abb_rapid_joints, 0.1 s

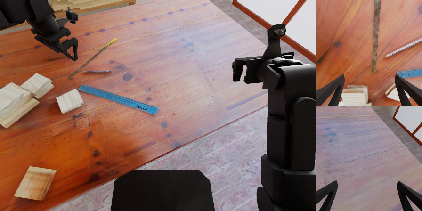R joints -7 13 -2 -120 -5 1 71, 552 -274 109, 84 -10 -54, -1 -99 16, 100. L joints 81 -48 -94 68 85 -10 -77, 637 358 81, 0 1 -100, -50 -86 -1, 82. Torso joints 80. Base. Camera 216 25 433, 49 0 -87, -1 -100 0
T_ROB_R: MoveAbsJ [-7.4,13.3,-2.5,-120.1,-5.1,0.6,70.5], vmax, fine, tool0;
T_ROB_R: g_MoveTo 99.5;
T_ROB_L: MoveAbsJ [80.6,-48.4,-93.9,68.2,85.2,-9.7,-77.5], vmax, fine, tool0;
T_ROB_L: g_MoveTo 82.3;
Set_torso [80.0];
Set_base [0.0,0.0,0.0];

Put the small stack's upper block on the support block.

T_ROB_R: g_MoveTo 99.3;
T_ROB_L: MoveAbsJ [81.1,-52.5,-94.9,71.2,86.1,-9.9,-76.4], vmax, fine, tool0;
T_ROB_L: g_MoveTo 98.7;
